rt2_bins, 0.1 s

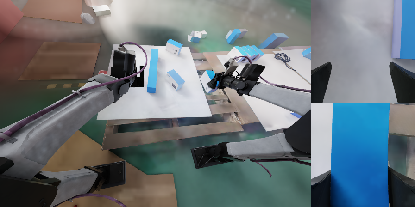R 427 -426 89, 80 9 -60, 8 -100 -3, 62. L 448 111 150, 79 -10 -61, -14 -99 -1, 87. Camera 113 57 557, 39 -12 -91, -14 -99 7

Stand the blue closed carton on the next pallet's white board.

0 122 119 128 128 128 121 192 124 138 130 128 128 129 0
